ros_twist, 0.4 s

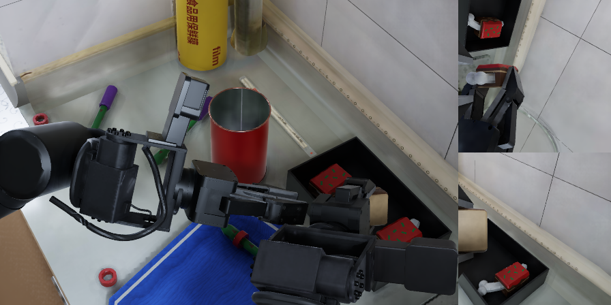R 476 -93 174, 75 41 -52, -29 -51 -81, 42. L 395 -54 191, 81 -50 -29, -27 -77 58, 31. Camera 90 -409 829, 35 55 -76, 85 -53 0

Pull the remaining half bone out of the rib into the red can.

right_twist: {linear: {x: 0.001, y: 0.000, z: 0.001}, angular: {x: 0.00, y: 0.00, z: 0.00}}
right_gripper: {position: 0.000}
left_twist: {linear: {x: 0.016, y: -0.007, z: -0.008}, angular: {x: -0.01, y: 0.00, z: 0.00}}
left_gripper: {position: 0.033}
